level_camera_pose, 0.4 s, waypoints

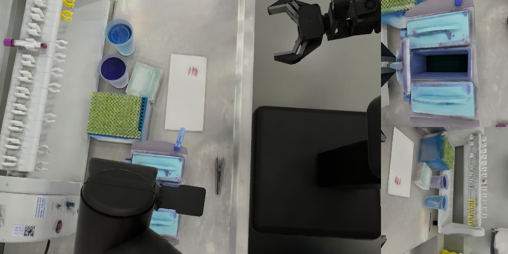R 171 746 359, -96 25 -7, -7 1 100, 107. L -130 692 10, -19 98 4, -14 1 -99, 8. Camera 879, 0 98 19, 100 0 0
R543687340404525493493501600107 L468673252481598504486501401008

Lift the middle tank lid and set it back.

L470674253463593505486500401005
